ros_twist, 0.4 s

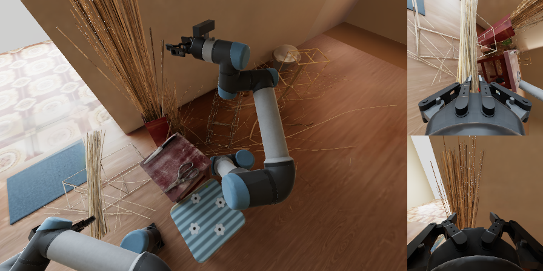R 435 -226 746, 94 32 -14, 31 -95 -11, 85. L 182 444 308, 27 -71 -65, -14 -70 70, 16. Camera -143 65 1075, 42 -31 -85, -60 -80 0

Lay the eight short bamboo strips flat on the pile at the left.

right_twist: {linear: {x: 0.000, y: 0.000, z: 0.000}, angular: {x: 0.00, y: 0.00, z: 0.00}}
right_gripper: {position: 0.085}
left_twist: {linear: {x: 0.006, y: 0.012, z: 0.081}, angular: {x: 0.23, y: -0.06, z: 0.00}}
left_gripper: {position: 0.051}
